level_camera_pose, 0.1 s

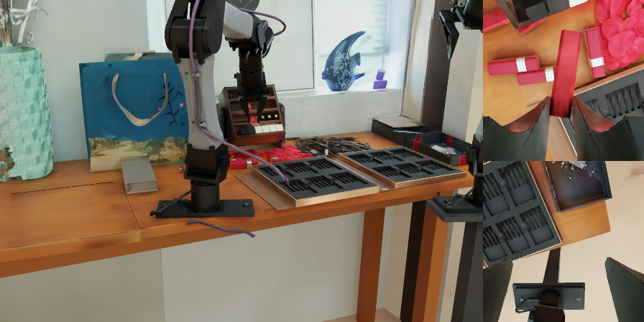R 575 139 1310, -2 87 48, 100 1 2, 87. L 30 303 1309, 4 85 52, 100 -6 3, 20. Camera 444, 0 31 95, 100 0 0
R644535578498587548600501502087 L508576577504585552600494503020

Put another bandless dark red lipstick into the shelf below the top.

R644535578498587549600501502087 L514569585491587548595494530003
